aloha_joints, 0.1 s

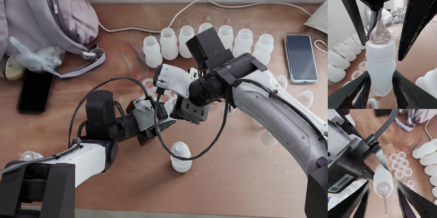R joints 33 104 84 -44 -26 -41, 324 67 157, 9 57 -81, 99 -17 -1, 58. L joints -1 89 27 26 51 43, 324 93 100, 49 -78 -38, -87 -45 -20, 45. Camera 3 9 839, 41 12 -91, 7 -99 -10
[-0.017, 1.554, 0.466, 0.446, 0.893, 0.742, 0.46, 0.574, 1.819, 1.469, -0.775, -0.449, -0.724, 0.59]

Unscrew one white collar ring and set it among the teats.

[-0.017, 1.554, 0.466, 0.446, 0.893, 0.742, 0.00, 0.574, 1.819, 1.469, -0.775, -0.449, -0.724, 0.55]
